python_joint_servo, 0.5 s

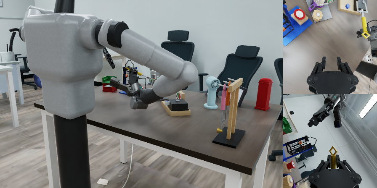R joints 56 35 -109 -93 -17 11 -66, 434 27 202, 59 65 47, -18 -47 87, 14. L joints -120 52 129 -84 -92 51 -44, 468 189 208, 6 -56 -82, -69 -62 38, 32. Camera -606 -781 417, 79 56 -26, 58 -81 0
right.servo_j([0.979, 0.614, -1.896, -1.628, -0.297, 0.197, -1.145])
right.gripper.move(0.014)
left.servo_j([-2.091, 0.900, 2.252, -1.464, -1.614, 0.885, -0.776])
left.gripper.move(0.032)

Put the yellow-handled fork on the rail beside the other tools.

right.servo_j([0.847, 0.734, -1.752, -1.734, -0.264, 0.185, -1.194])
right.gripper.move(0.000)
left.servo_j([-2.092, 0.901, 2.252, -1.465, -1.614, 0.884, -0.776])
